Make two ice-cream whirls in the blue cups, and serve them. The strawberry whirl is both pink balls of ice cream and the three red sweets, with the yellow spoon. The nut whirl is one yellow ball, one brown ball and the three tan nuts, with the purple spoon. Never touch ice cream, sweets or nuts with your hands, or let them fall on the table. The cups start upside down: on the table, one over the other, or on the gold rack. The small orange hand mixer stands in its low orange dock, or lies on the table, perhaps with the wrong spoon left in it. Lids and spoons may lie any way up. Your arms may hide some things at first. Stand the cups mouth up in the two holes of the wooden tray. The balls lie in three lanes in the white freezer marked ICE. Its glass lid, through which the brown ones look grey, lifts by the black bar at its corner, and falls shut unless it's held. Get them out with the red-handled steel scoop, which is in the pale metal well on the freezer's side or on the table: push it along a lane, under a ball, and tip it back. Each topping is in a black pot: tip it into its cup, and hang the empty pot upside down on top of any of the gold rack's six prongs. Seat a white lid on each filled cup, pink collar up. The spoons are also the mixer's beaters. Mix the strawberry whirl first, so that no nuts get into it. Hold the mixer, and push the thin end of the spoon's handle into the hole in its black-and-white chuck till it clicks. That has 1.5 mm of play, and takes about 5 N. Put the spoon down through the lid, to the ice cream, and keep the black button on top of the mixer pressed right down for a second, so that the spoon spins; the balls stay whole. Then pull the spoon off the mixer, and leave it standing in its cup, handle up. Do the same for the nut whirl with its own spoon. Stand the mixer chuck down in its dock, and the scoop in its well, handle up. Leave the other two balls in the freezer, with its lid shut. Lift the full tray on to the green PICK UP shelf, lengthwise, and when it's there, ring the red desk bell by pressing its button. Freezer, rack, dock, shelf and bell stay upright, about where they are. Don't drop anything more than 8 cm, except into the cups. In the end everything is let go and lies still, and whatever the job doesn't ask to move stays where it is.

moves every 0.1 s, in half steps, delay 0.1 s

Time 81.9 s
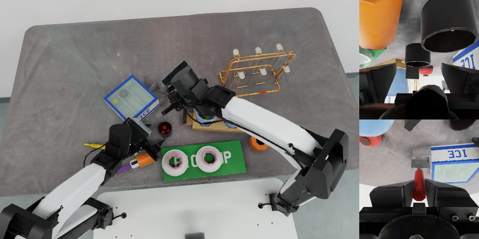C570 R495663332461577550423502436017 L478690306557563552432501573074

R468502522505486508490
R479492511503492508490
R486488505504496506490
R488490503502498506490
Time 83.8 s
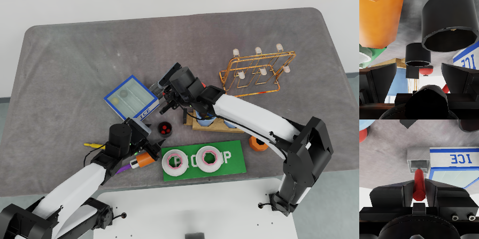C570 R490671336454575548429501430017 L478690306558563552432502573074

R500518502
R500518502
R500520502
R502520502
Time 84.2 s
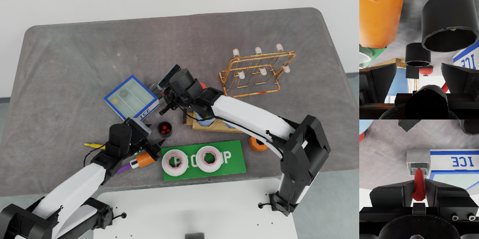C570 R490674337453574548429501429017 L478690306558563552432502573074

R502520502
R502518502
R502512500
R502506498
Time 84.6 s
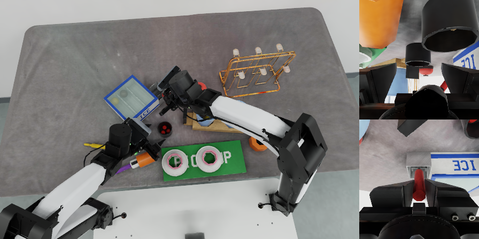C570 R489676338453574548429501429017 L478690306558563552432502573074

R504506498
R504506498
R502504498
hold
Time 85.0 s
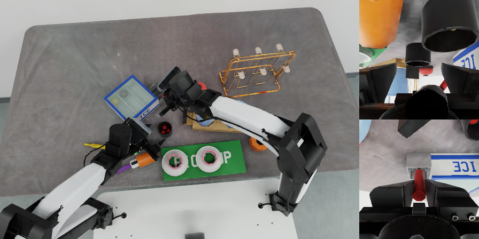C570 R489677338453574548429501429017 L478690306558563552432502573074

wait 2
R502502500498500500528
R502502500498500500528
R502502498500500500522
R500502498500500500505
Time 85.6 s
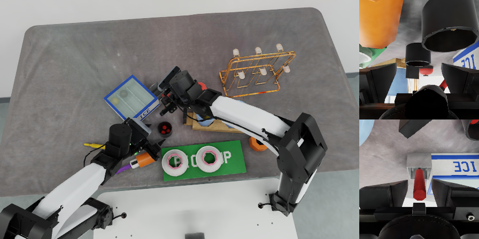C570 R490677338453574548429501429042 L478690306558563552432502573074

hold
hold
hold
R511480487
R524460476
